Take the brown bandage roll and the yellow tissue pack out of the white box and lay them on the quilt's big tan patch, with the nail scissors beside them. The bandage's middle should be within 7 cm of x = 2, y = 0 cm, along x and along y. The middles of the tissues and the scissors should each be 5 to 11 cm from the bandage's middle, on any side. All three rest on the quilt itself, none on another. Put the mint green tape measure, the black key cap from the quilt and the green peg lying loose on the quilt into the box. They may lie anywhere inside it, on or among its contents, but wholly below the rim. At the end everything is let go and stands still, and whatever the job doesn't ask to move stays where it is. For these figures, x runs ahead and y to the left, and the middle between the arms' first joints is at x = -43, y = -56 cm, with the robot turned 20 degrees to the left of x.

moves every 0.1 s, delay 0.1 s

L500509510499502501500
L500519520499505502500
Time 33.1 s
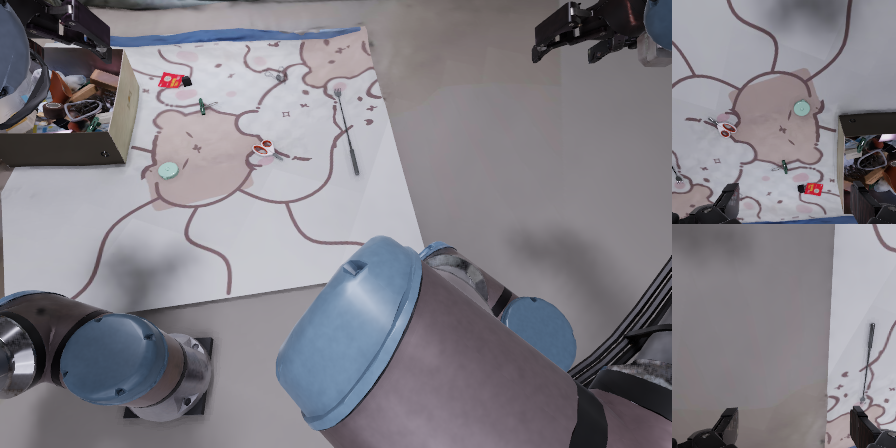C560 R591583376496588547400497496088 L410583368499588547400500498088

L500536538498511504500
L499551553496516506500
L499564566495522509500
L498572574493527510500
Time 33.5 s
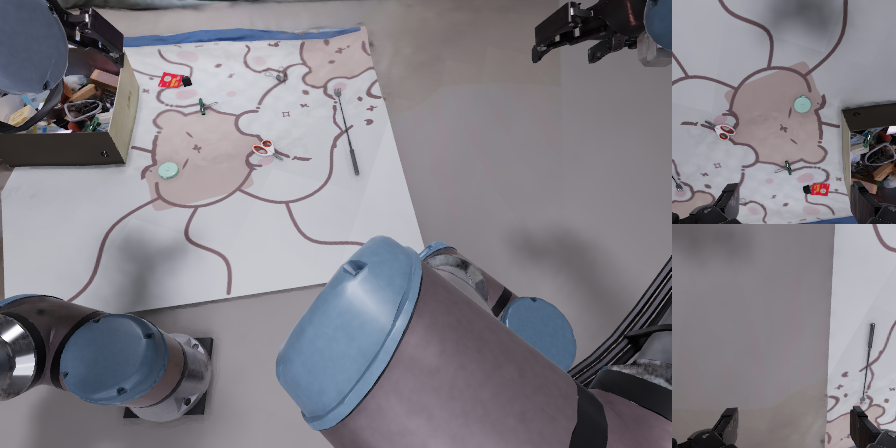C560 R591583376496588547400497496088 L410592378500589545400497507088

L498577578492532512500
L498580580492536513500
L498581581491539514500
L498580583491541515500
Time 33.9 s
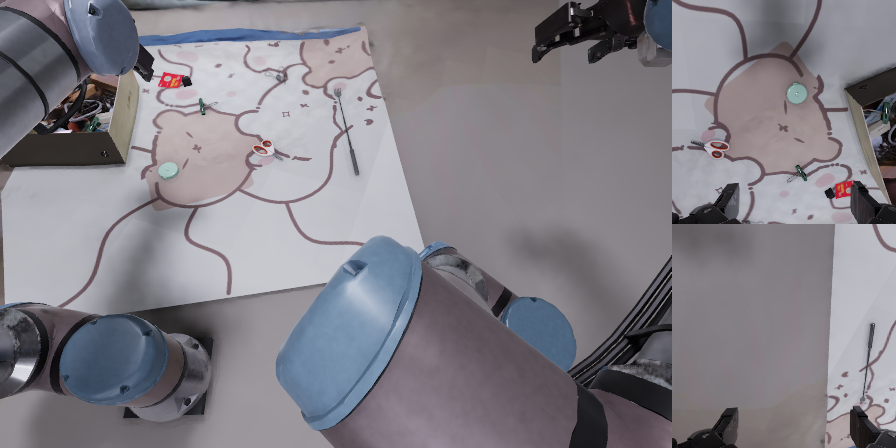C560 R591583376496588547400497496088 L410611397502592539407488534088

L498581583491541516500
L498581583491542516500
L498581583491541516500
L498581583491541515500
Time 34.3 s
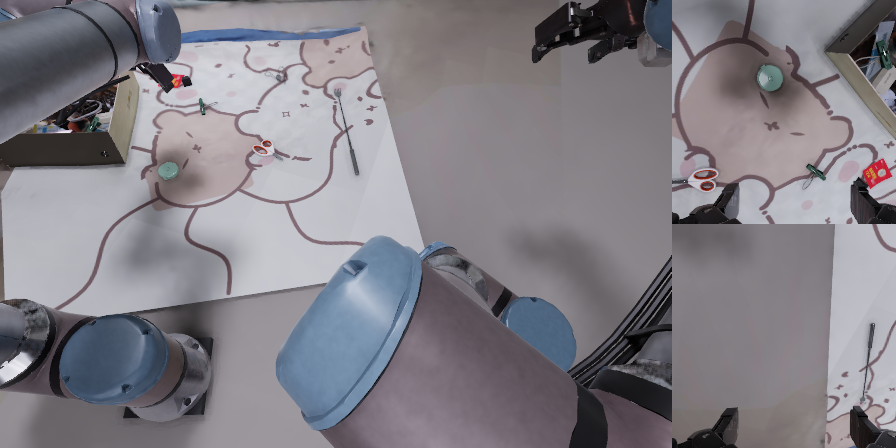C560 R591583376496588547400497496088 L409630417502595530426481565088

L498581583491539515500
L498582584491537514500
L498579581492533513500
L498576578493530511500
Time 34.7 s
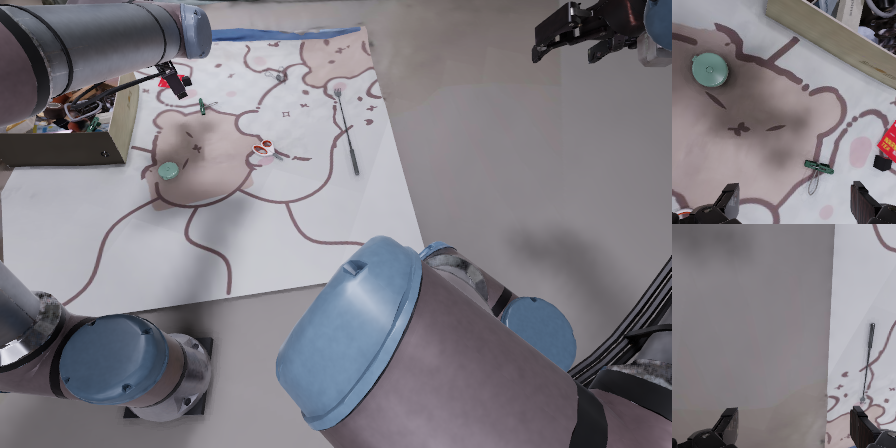C560 R591583376496588547400497496088 L409649437499597523454479586088

L498565567495523509500
L498555556496518507500
L498538538497511504500
L498524524498507503500
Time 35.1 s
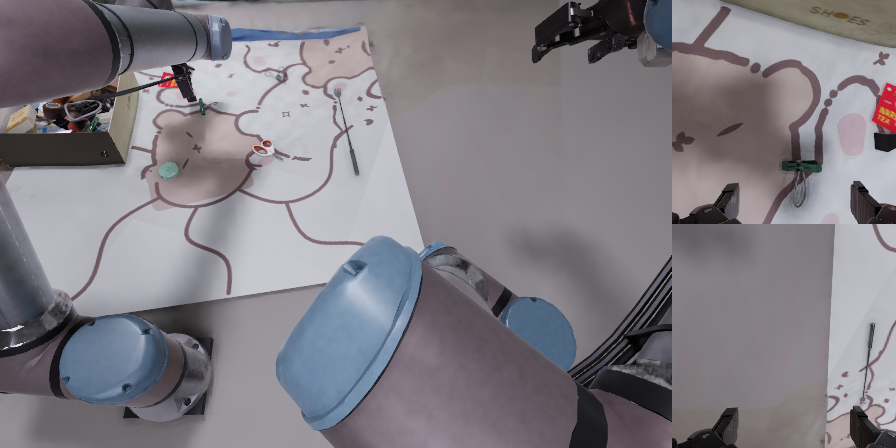C560 R591583376496588547400497496088 L408664452496598519472481594088

L499514513499503501500
L499507507
L499504503
L499502502
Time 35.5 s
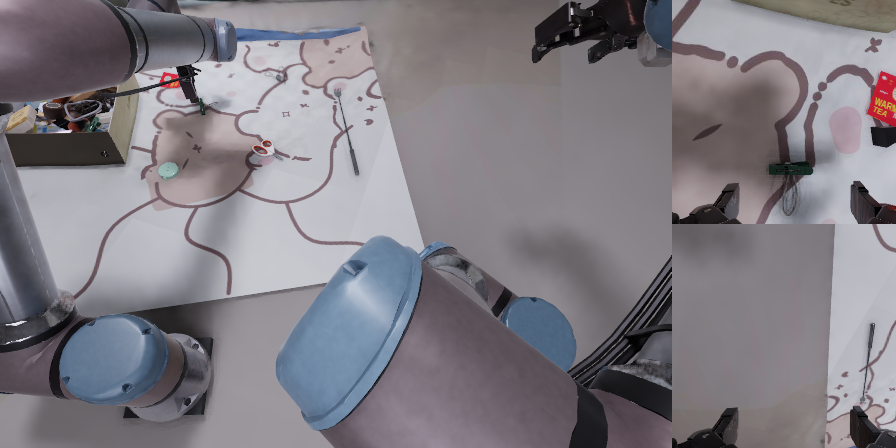C560 R591583376496588547400497496088 L408667455495598518475481595088

hold
hold
hold
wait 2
L501513502500500500484
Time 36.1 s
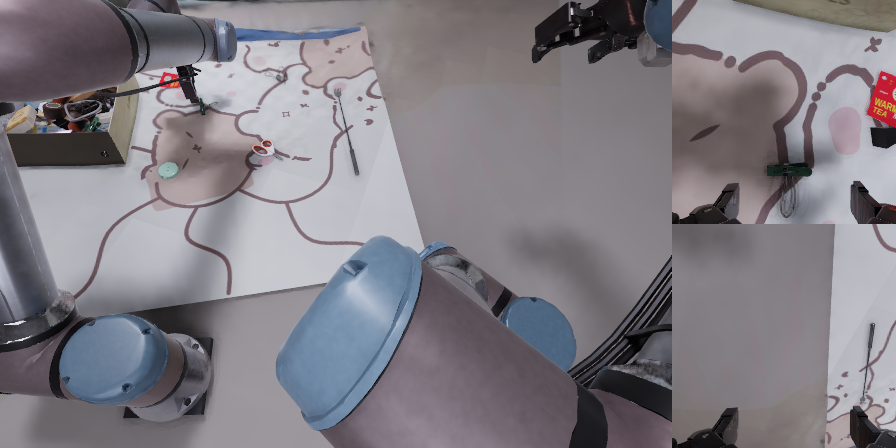C560 R591583376496588547400497496088 L408667456495598518475481595088

L502527504500499500484
L501541507500499500484
L500551508
L500547507
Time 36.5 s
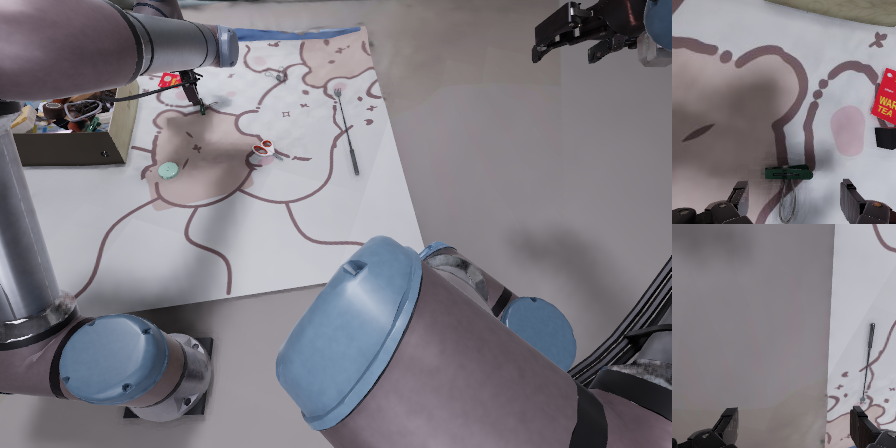C560 R591583376496588547400497496088 L408674457495598518474481595071

L499540506
L499528503
L499517501
L499510500
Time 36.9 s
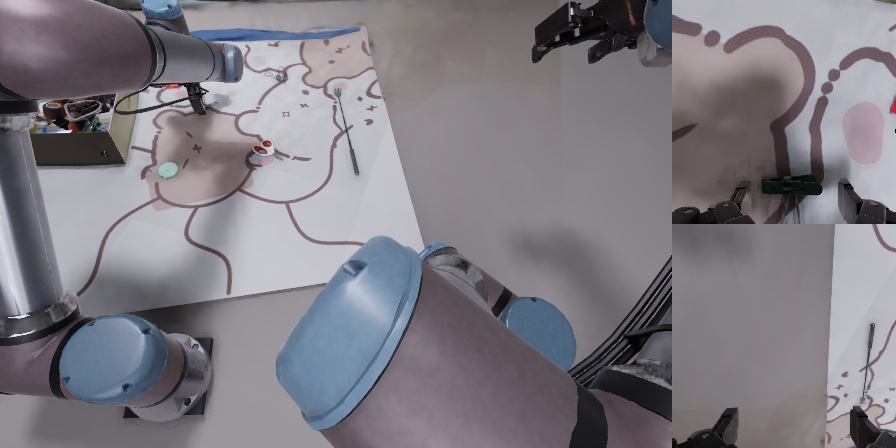C560 R591583376496588547400497496088 L408682459495598519474481595071

L499505499
L499503499
L500502499
hold
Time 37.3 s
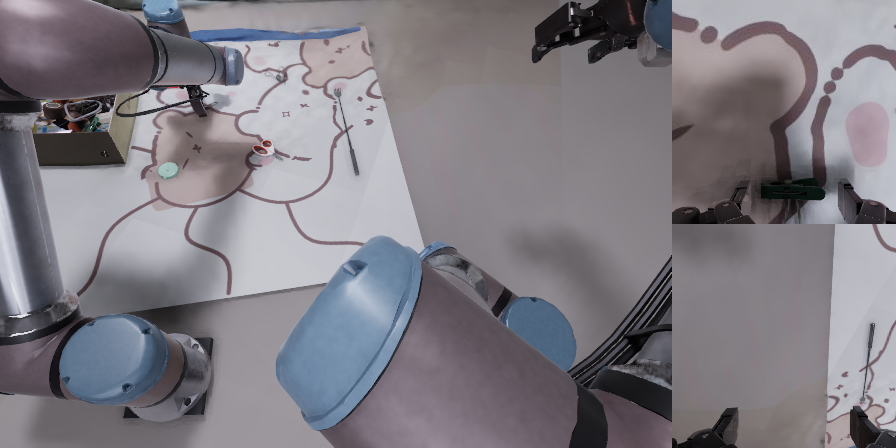C560 R591583376496588547400497496088 L408684459495598518474481595071

hold
hold
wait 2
L500500500500500500460
L500500500500500500460
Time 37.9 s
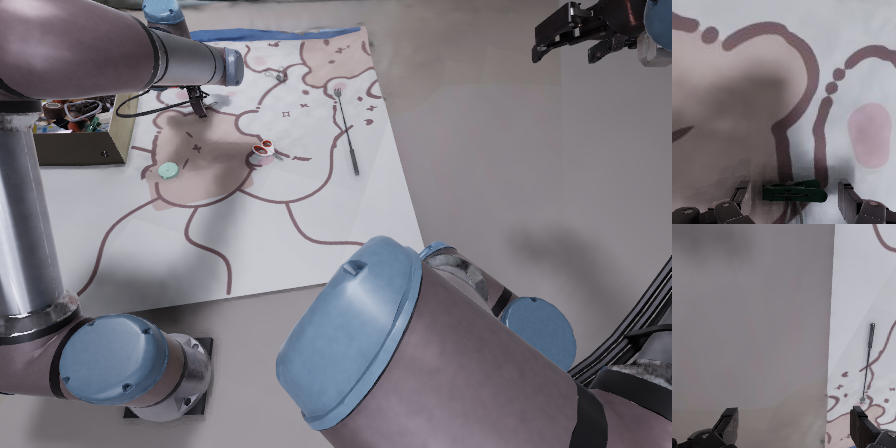C560 R591583376496588547400497496088 L408684458495598518474481595071

L500500500500501500460
hold
L500500500500501500460
L500500500500501500460
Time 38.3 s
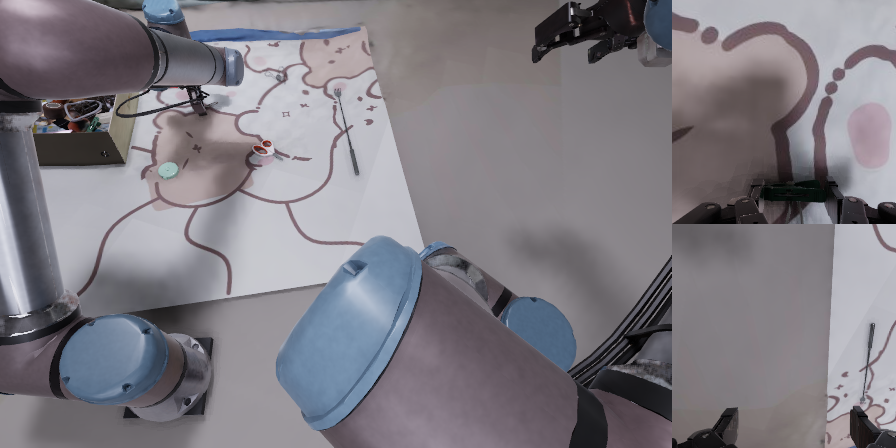C560 R591583376496588547400497496088 L408684458495598518475481595051

L501487498500500500460
L501474496500499500460
L496452494
L491433493
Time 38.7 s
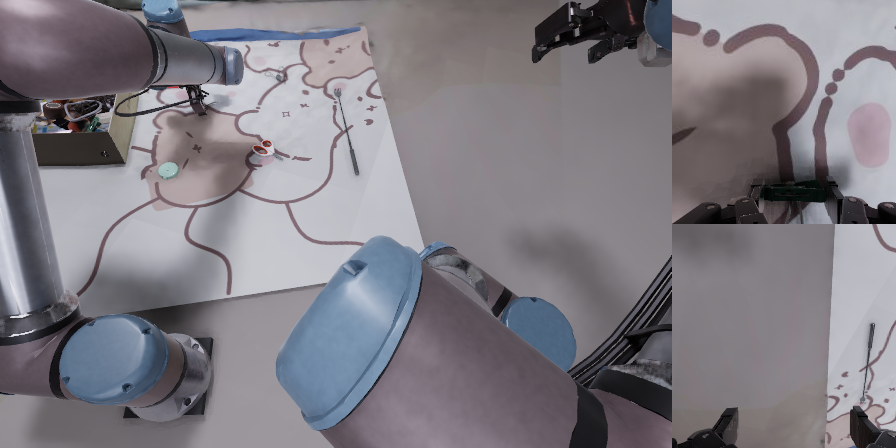C560 R591583376496588547400497496088 L408681457495598518475482595051

L475420492
L458411490
L438415489
L422420487
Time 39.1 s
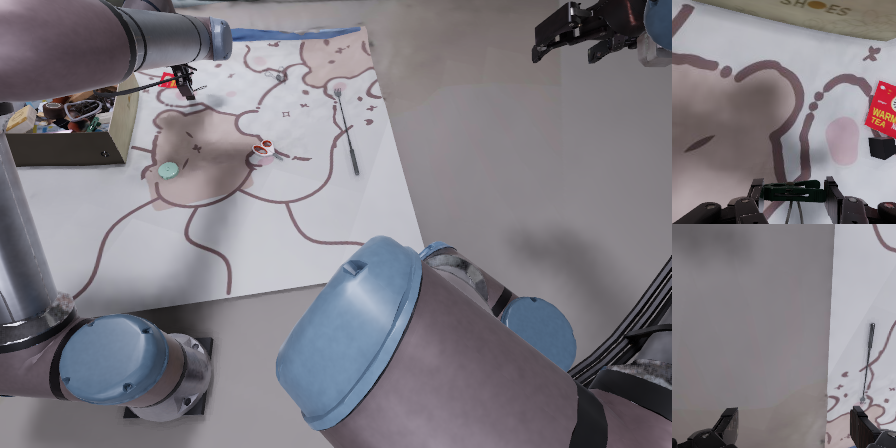C560 R591583376496588547400497496088 L401663455495598518474482595051

L409432487
L399441486
L392453486
L388462486
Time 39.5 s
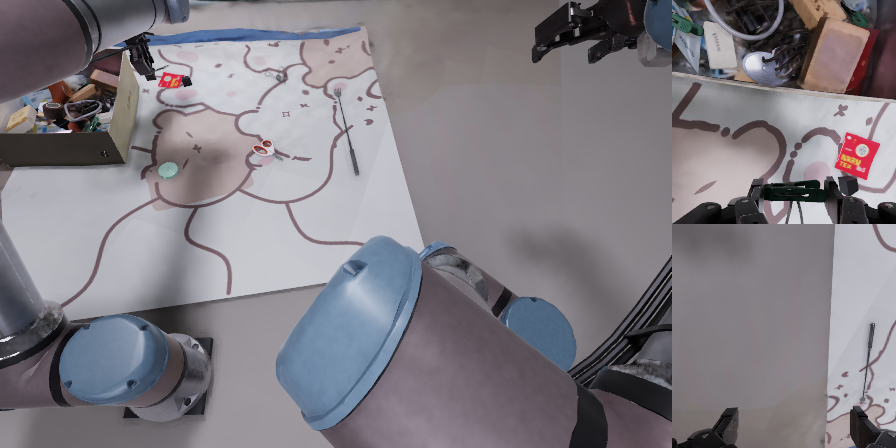C560 R591583376496588547400497496088 L379648452495598518474482595051

L385473486
L383483487
L382495487
L381502487
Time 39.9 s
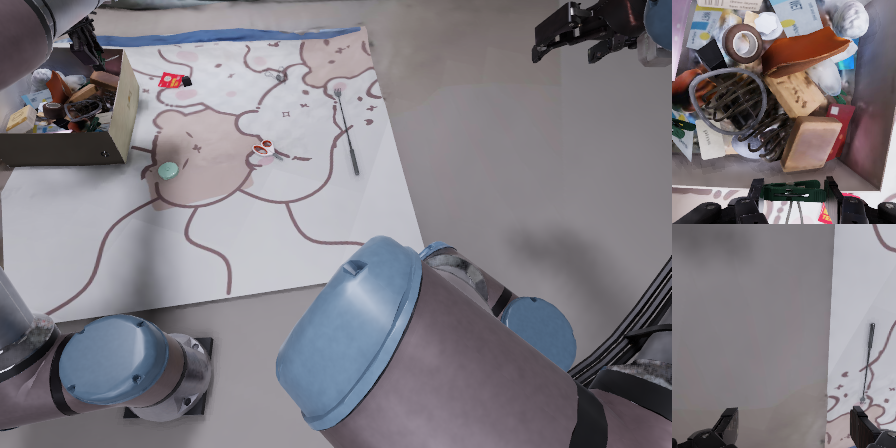C560 R591583376496588547400497496088 L352642449495598518474481595051

L383514488
L384523488
L399535489
L413545491
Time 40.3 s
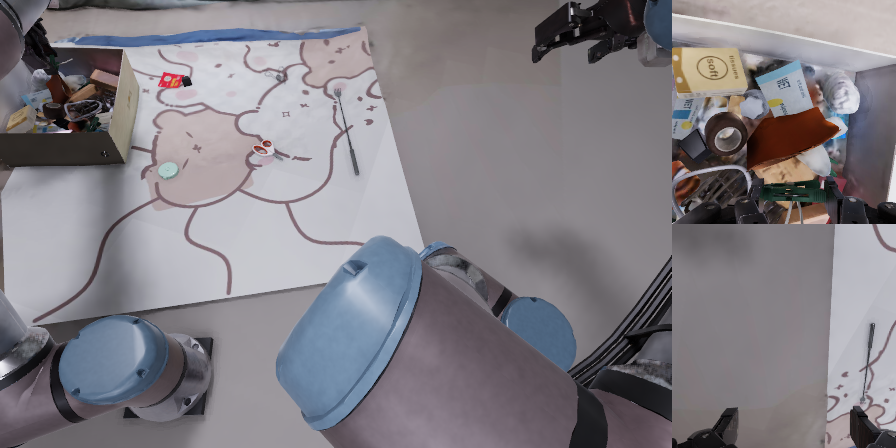C560 R591583376496588547400497496088 L324645446495598518474481595051

L438550493
L458551496
L475544497
L486536499
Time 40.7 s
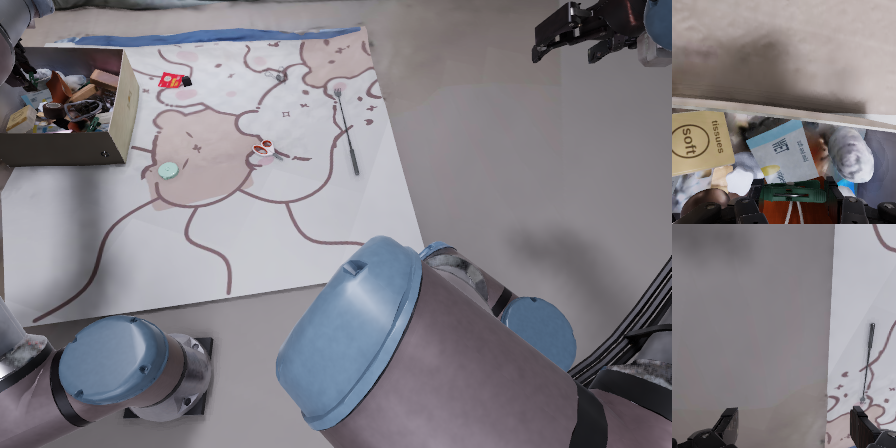C560 R591583376496588547400497496088 L310657445495598518474481595051

L493525499
L496516499
L498508499
L499504499
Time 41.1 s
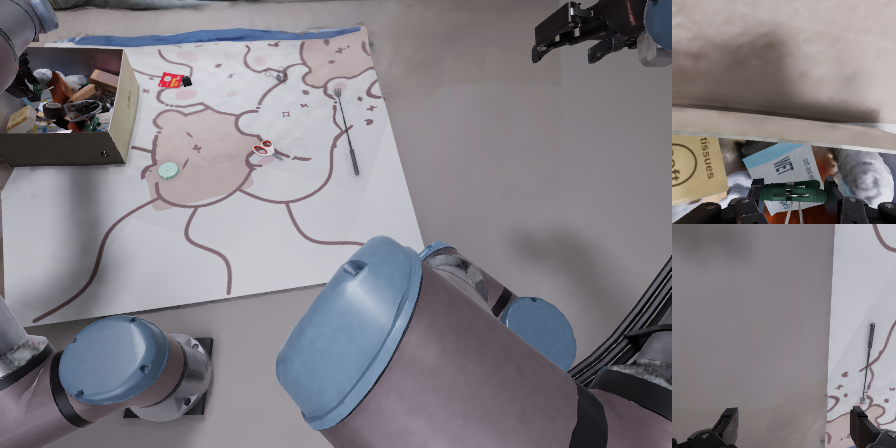C560 R591583376496588547400497496088 L309663444495598518474481595051

L499502499
hold
hold
hold
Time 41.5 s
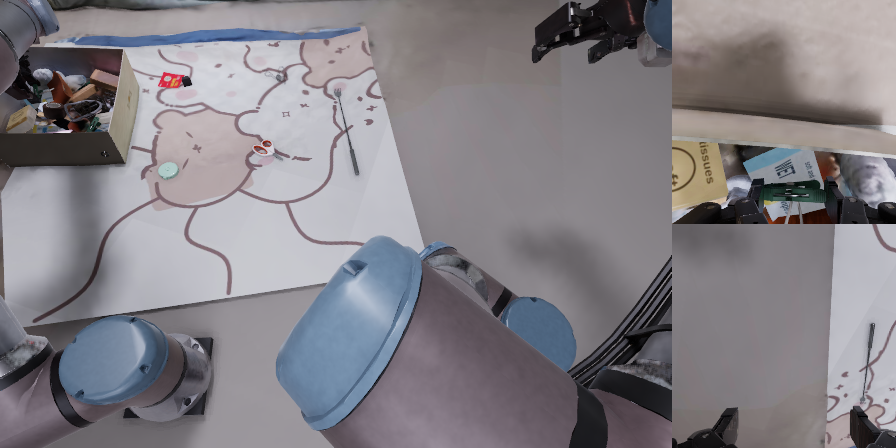C560 R591583376496588547400497496088 L308664444495598518474481595051

hold
hold
L501499500500501500514
L500499501500501500514
L500485501500501500514
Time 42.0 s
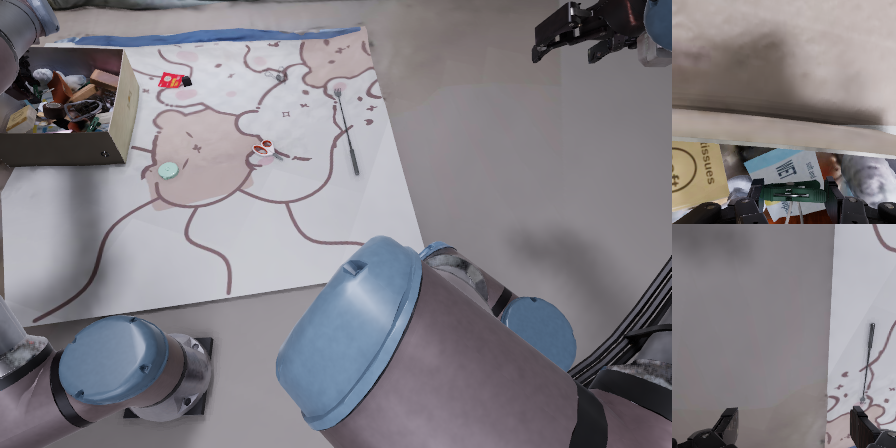C560 R591583376496588547400497496088 L308664444495598518474481595051

L500471501500500500514
L506458495497495497511
L511448488494491495500
L526449472488483489500
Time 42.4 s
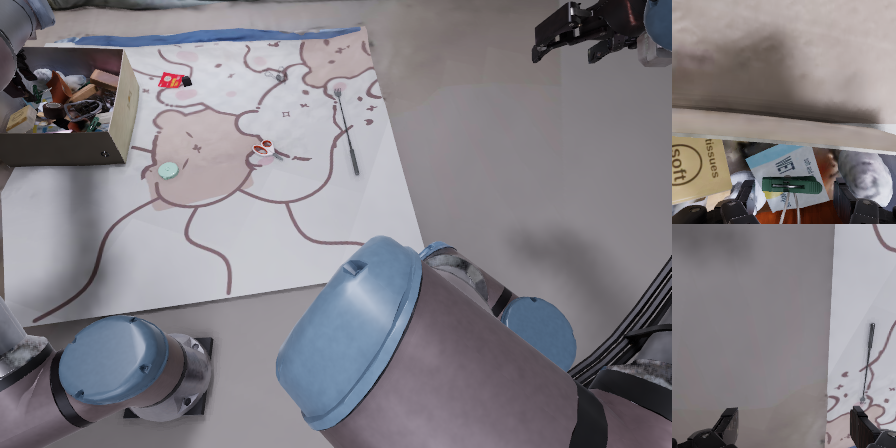C560 R591583376496588547400497496088 L309658443496599516472484595065

L539453458483477485500
L544463453483477485500
L544472452484479486500
L533481464489485491500
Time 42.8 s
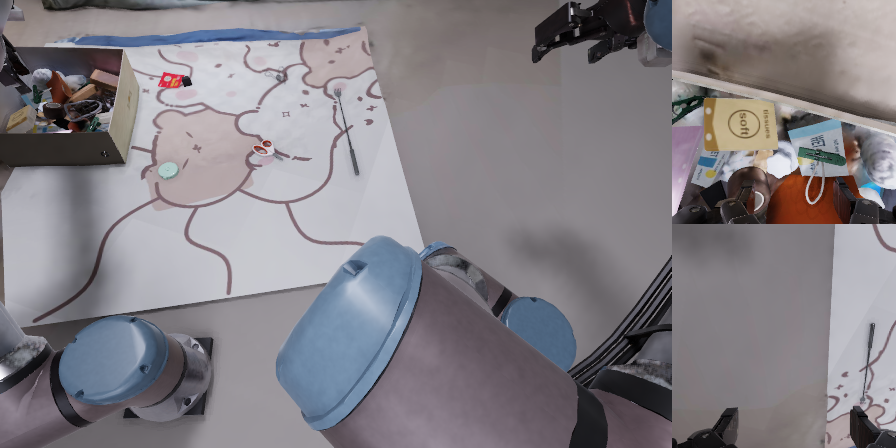C560 R591583376496588547400497496088 L318648434507600503455500589065

L522488477493491494500
L513493487496495497500
L507496494
L504497497
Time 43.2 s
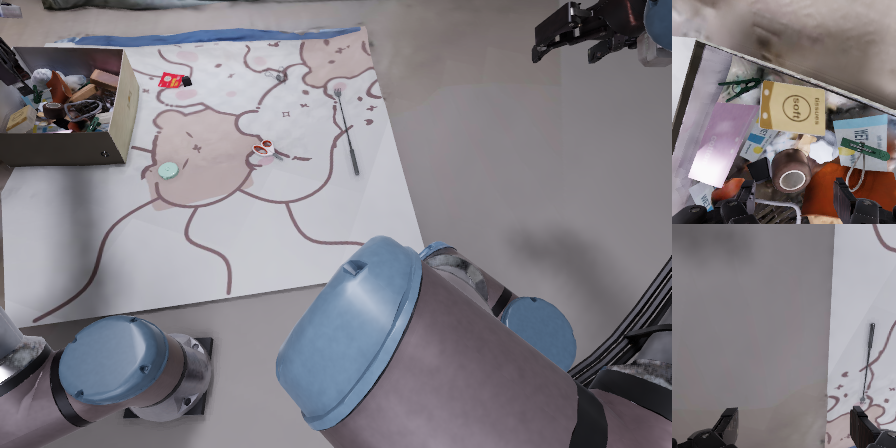C560 R591583376496588547400497496088 L323646428512599498449508585065

L502497499
L501497500
L500498501
hold
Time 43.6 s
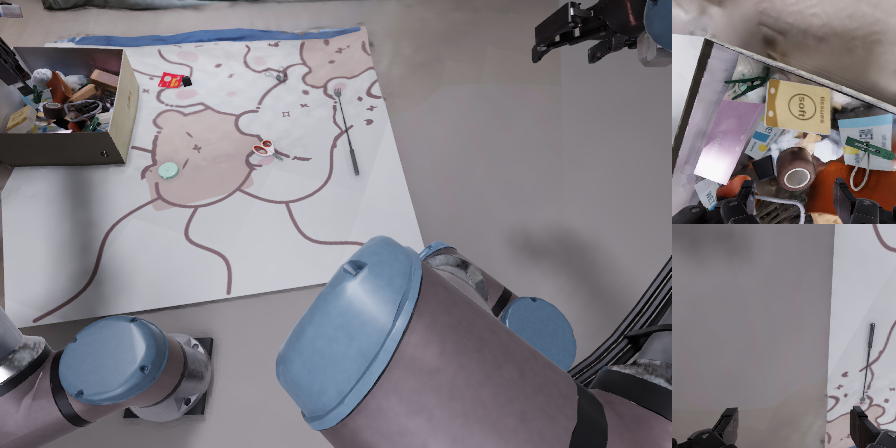C560 R591583376496588547400497496088 L323645428512599497448508585065

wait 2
L499514502501500500494
L499528503501500501494
L501543502501500501494
L503554500
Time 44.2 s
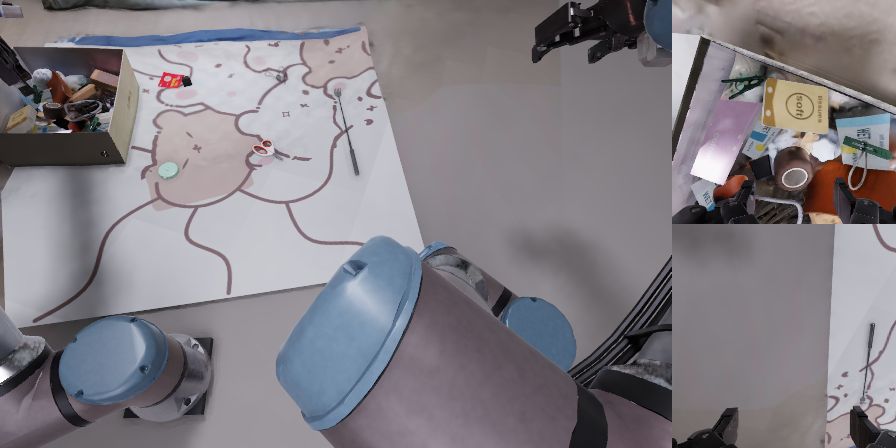C560 R591583376496588547400497496088 L323648428511599499448507585060

L504551499
L504544499
L503532499
L502521499
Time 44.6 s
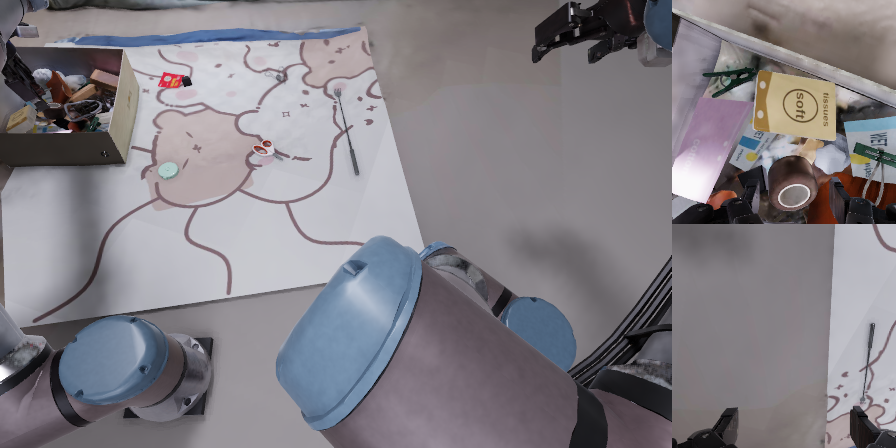C560 R591583376496588547400497496088 L324659429511599499448506585059

L501513499
L501509499
L500506499
L500505499
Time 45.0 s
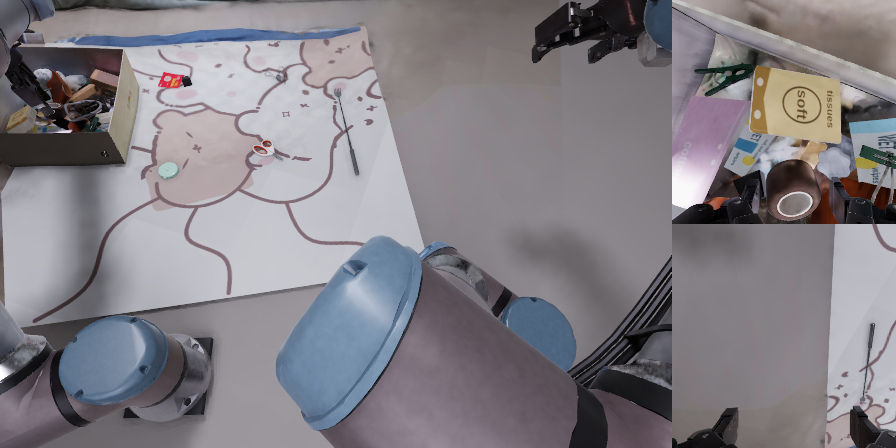C560 R591583376496588547400497496088 L324661429511599499448506585059

L500504499
L500503499
L500502499
hold
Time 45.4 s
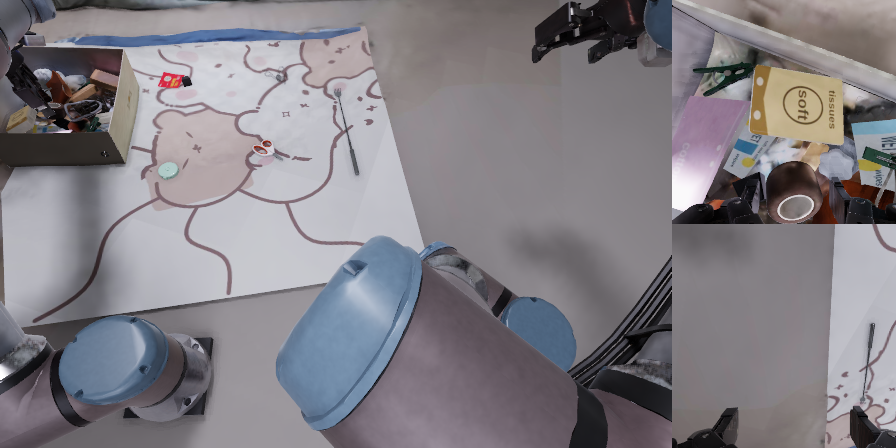C560 R591583376496588547400497496088 L324662428511599499448507585059

hold
hold
hold
L500499500500500500460
L500499500500501500460
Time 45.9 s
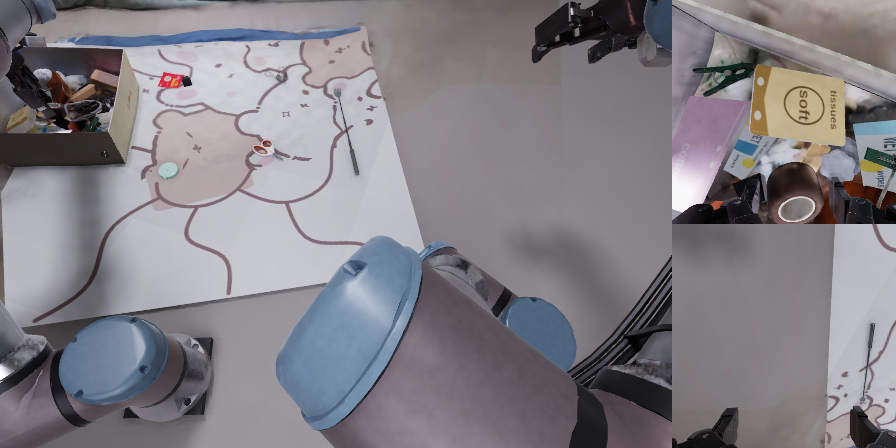C560 R591583376496588547400497496088 L324663428511599498448507585059

L500499500500501500460
hold
L500499500500501500460
L500499500500501500460
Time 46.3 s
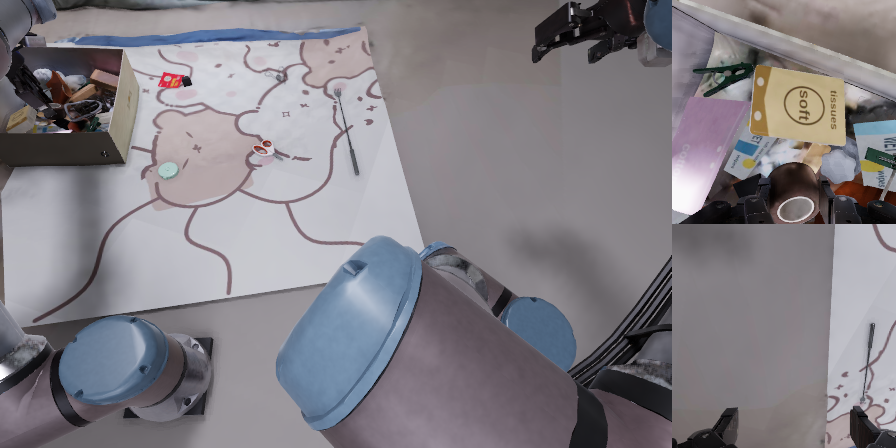C560 R591583376496588547400497496088 L324663428511599498449507586041

L498487501501500500460
L497475501501499500460
L505463501502497499490
L512453500503496499490
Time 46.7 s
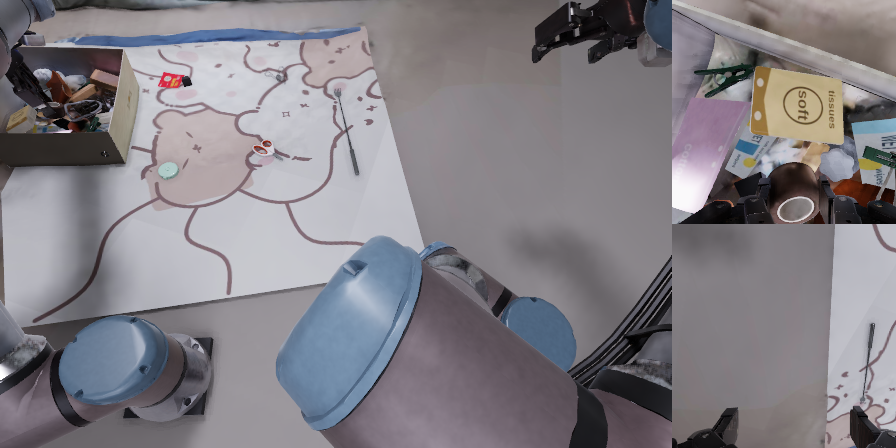C560 R591583376496588547400497496088 L324660428511599498449507586041

L535450499505493499490
L556449499507491498490
L579457498509488498490
L594464497511486497490
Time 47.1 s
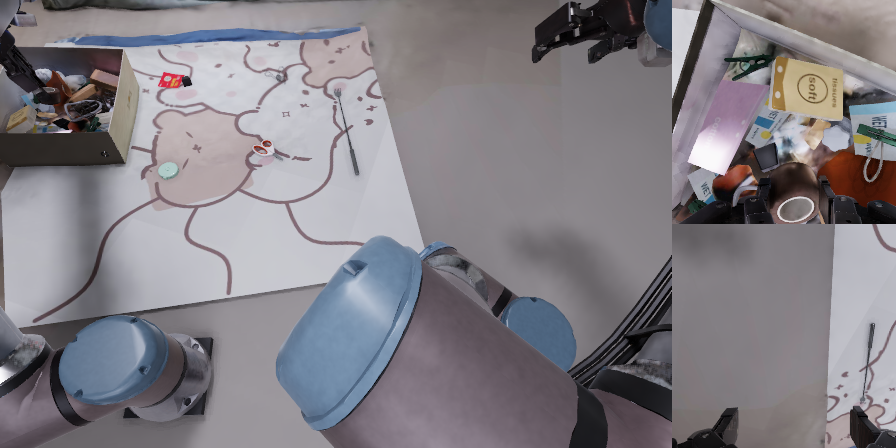C560 R591583376496588547400497496088 L333648428512599503444504583041

L605475496513484497490
L611485495515483497490
L614497494516481496490
L614507494516481496490
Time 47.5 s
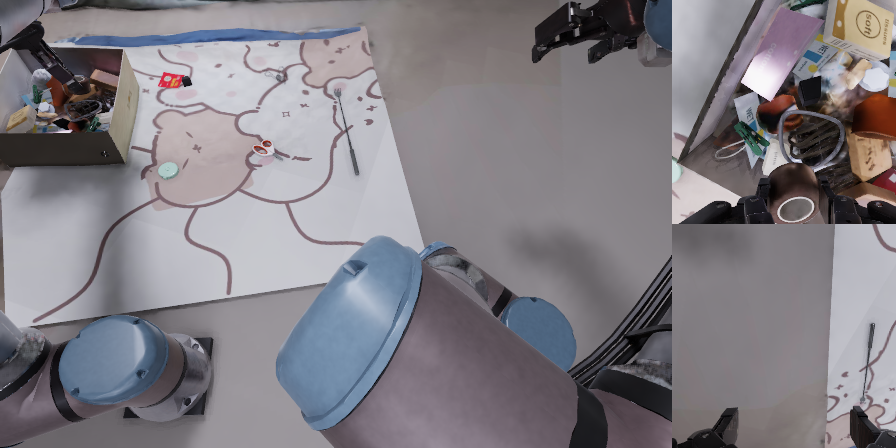C560 R591583376496588547400497496088 L358642428513598516434496575041

L612521494516481496490
L609532494516481496490
L599548494515482496490
L591561494514482496490
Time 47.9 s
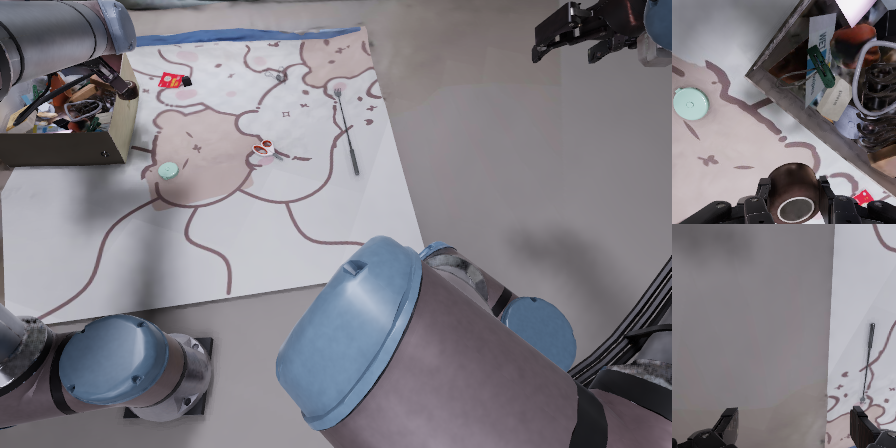C560 R591583376496588547400497496088 L385648428511594531422489562041

L572574494513484496490
L557583495511486497490
L537580495508490497490
L523572496506492498490
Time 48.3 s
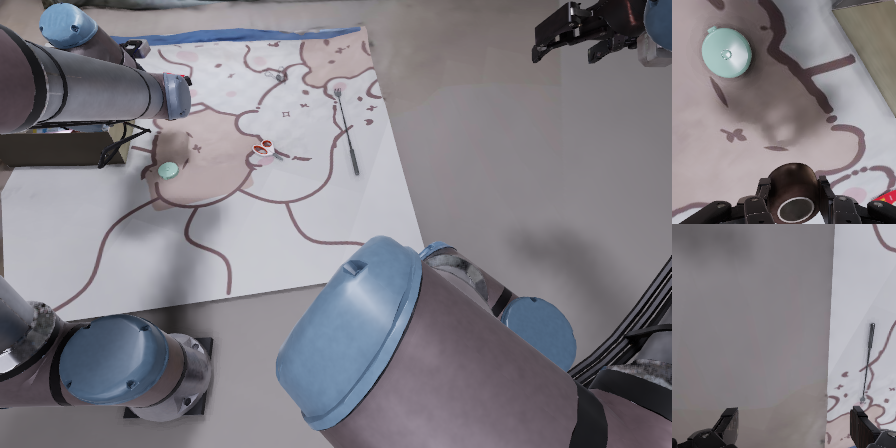C560 R591583376496588547400497496088 L401665427509590542415485550041

L513556497504495499490
L506543497502497499490
L503528498
L502517498
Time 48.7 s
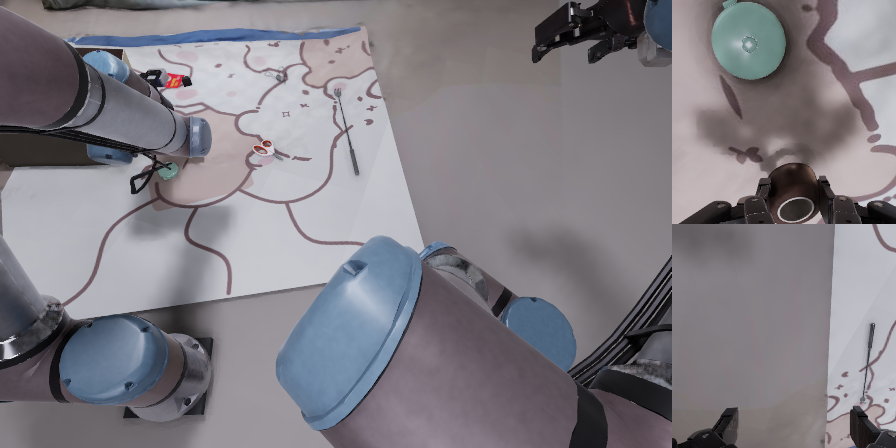C560 R591583376496588547400497496088 L404678427508589545413484547041

L501510498
L501505499
L501503499
L501502499
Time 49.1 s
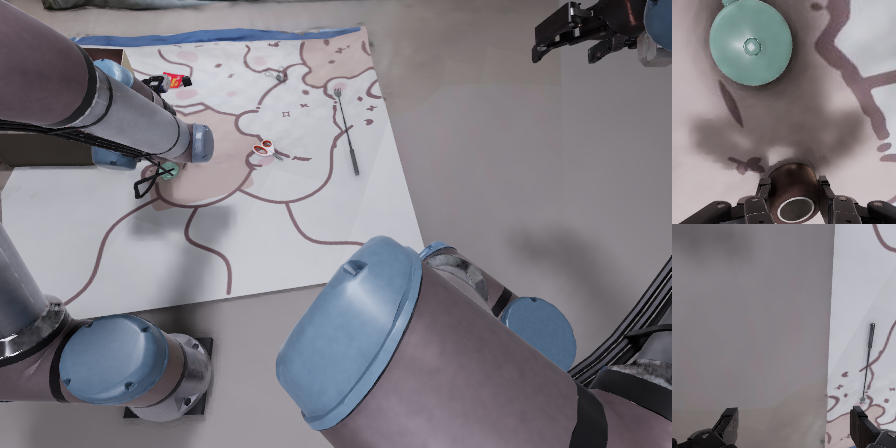C560 R591583376496588547400497496088 L404680427508589545413485546041

L501502499
hold
hold
hold
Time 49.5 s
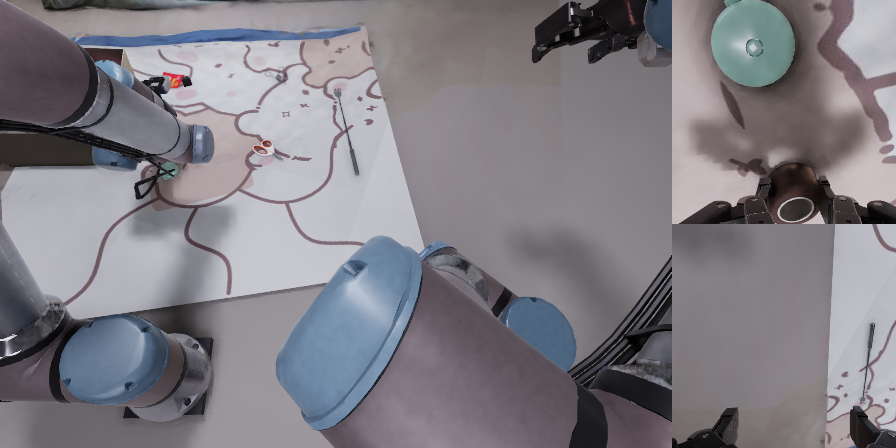C560 R591583376496588547400497496088 L405680426509589545413485546041

hold
hold
L500499500500500500522
L500499500500500500522
L500487500500500500522
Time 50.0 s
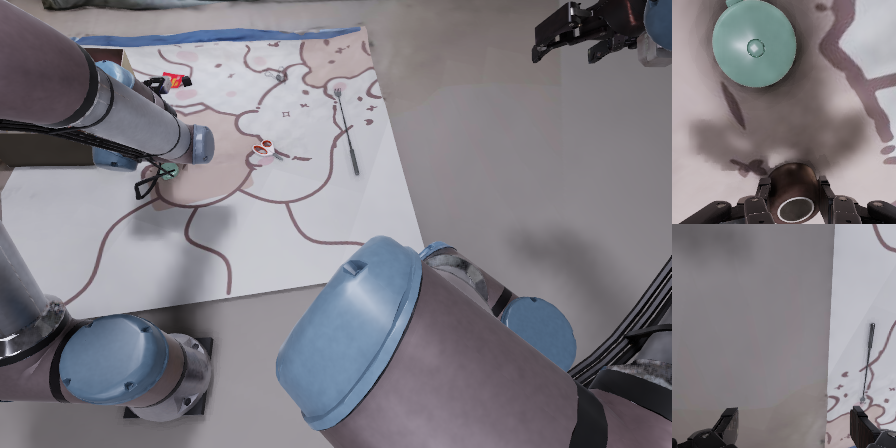C560 R591583376496588547400497496088 L405681426509589545413485546041

L500475500500500500522
L499462496497507503516
L498453493493515505500
L494455481489525509500
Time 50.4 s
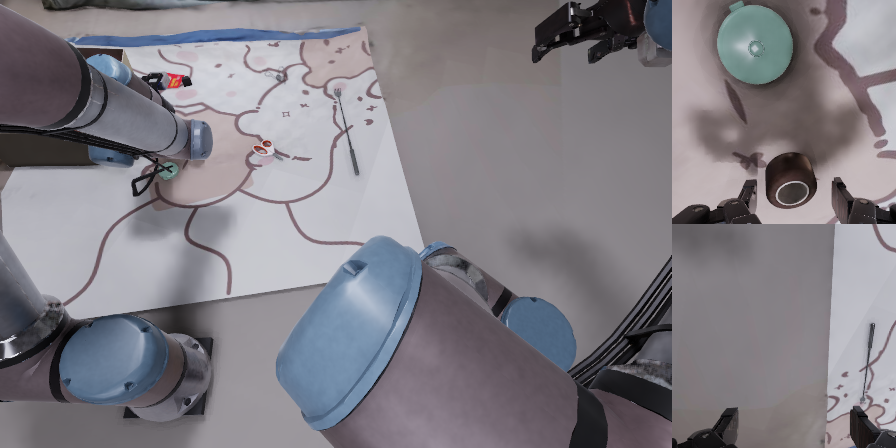C560 R591583376496588547400497496088 L405675426509590543414485549062

L491459470485532511500
L488470459481539513500
L486480451479544515500
L484491444477547516500
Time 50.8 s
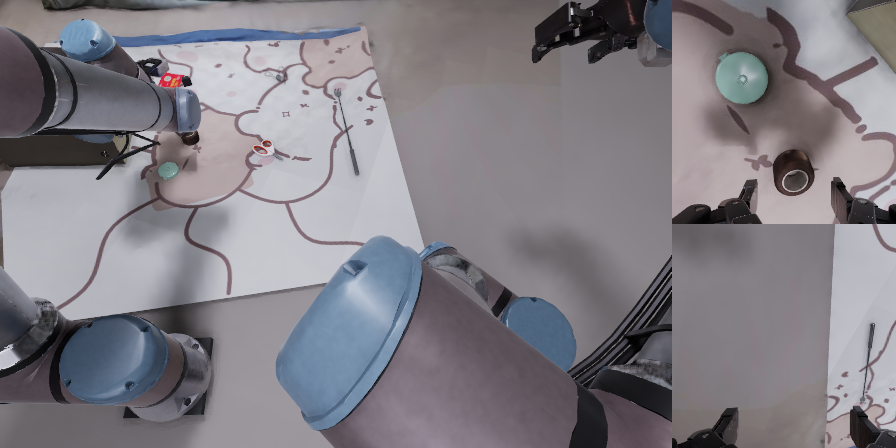C560 R591583376496588547400497496088 L403667418510596528433486573062

L482498440476548516500
L483503443479542514500
L484506448483536512500
L489505463488525508500
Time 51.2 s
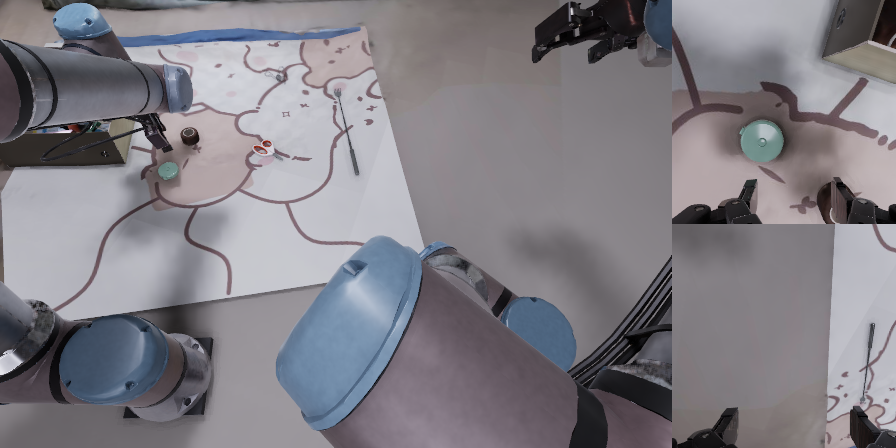C560 R591583376496588547400497496088 L399667404504600506466495594062

L493503476493515505500
L496502486496508503500
L498500493498504501500
L499500497
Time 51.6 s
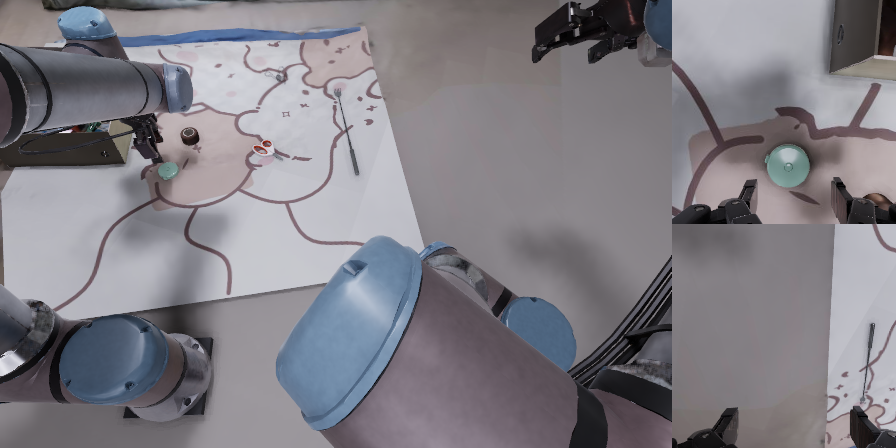C560 R591583376496588547400497496088 L397668398500600500478500598062

hold
hold
hold
hold
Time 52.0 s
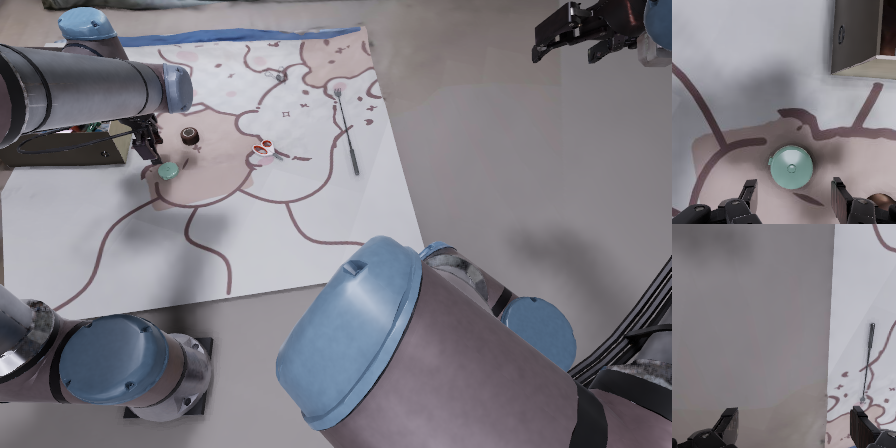C560 R591583376496588547400497496088 L397668398500600500479500598062

L499513500501487500512
L498527500500473500512
L498543500500470500512
L498554499500471500512
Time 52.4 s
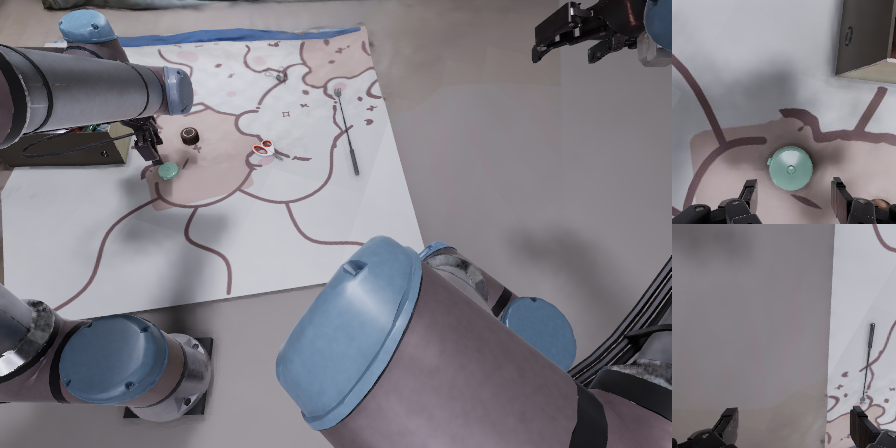C560 R591583376496588547400497496088 L397671398500600500467500595072

L499551499500480500500
L499544499500487500500
L500531499500493500500
L500519499500496500500
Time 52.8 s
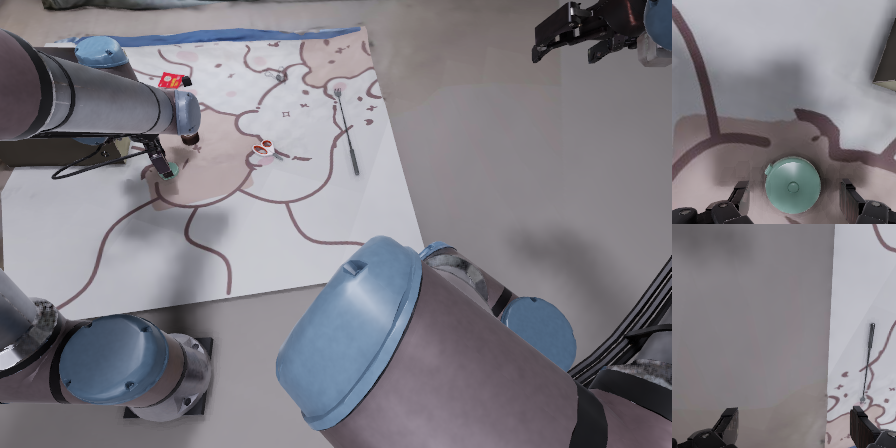C560 R591583376496588547400497496088 L397682398500600500452500588074

L500511499
L500506499
L500504499
L500503500
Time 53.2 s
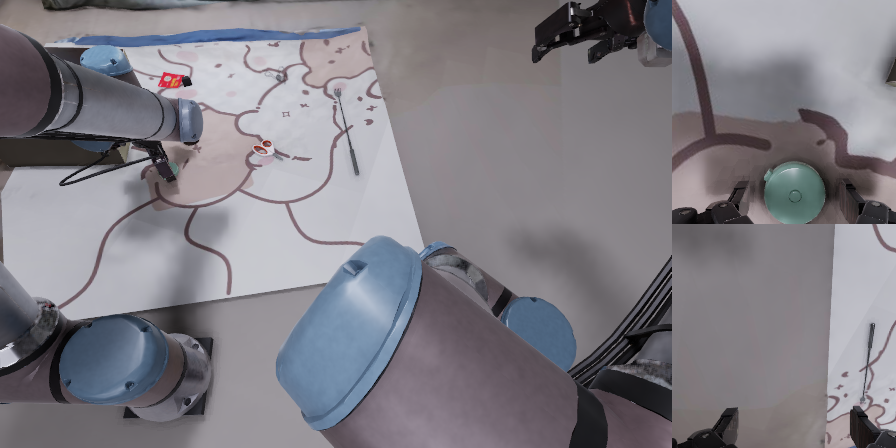C560 R591583376496588547400497496088 L397685398500600500451500587074

L500502500
hold
hold
hold
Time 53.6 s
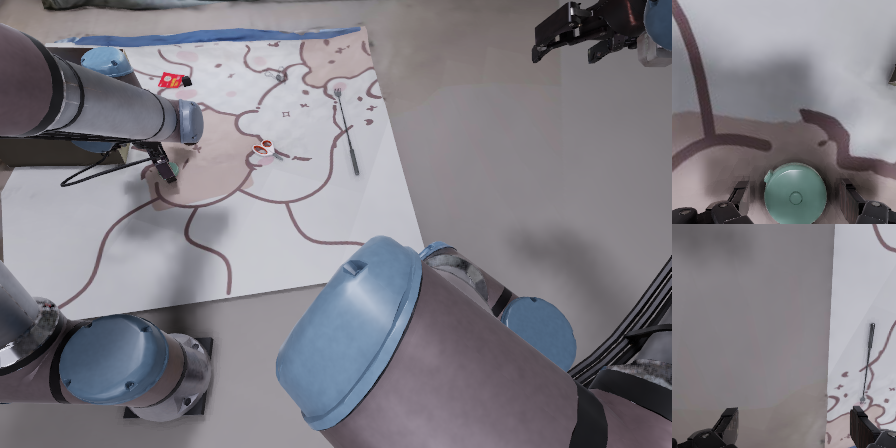C560 R591583376496588547400497496088 L397685398500600500451500587074

hold
hold
L500500500500501500460
L500500500500501500460
L500500500500501500460
